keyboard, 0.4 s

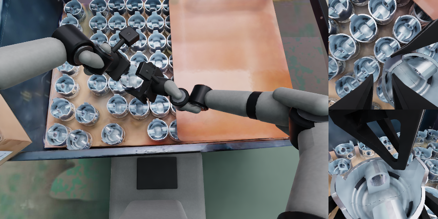R -96 613 246, -88 35 32, 34 -1 94, 80. L -123 579 279, 24 94 25, 72 0 -69, 24. Camera 810, 2 97 23, 100 -2 0

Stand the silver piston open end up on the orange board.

R> w1 x13 L> d2 r26
